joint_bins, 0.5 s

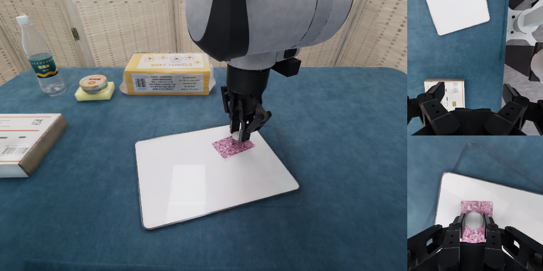R joints 21 21 0 -134 -1 155 35, 481 -66 39, 0 0 -100, -85 -53 0, 26. L joints 0 -39 1 -153 0 112 44, 326 257 302, -4 -2 -100, -100 -3 4, 85. Camera 104 -6 342, 76 4 -65, 5 -100 0

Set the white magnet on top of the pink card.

132 129 129 124 127 132 133 15 128 128 128 128 128 128 128 255
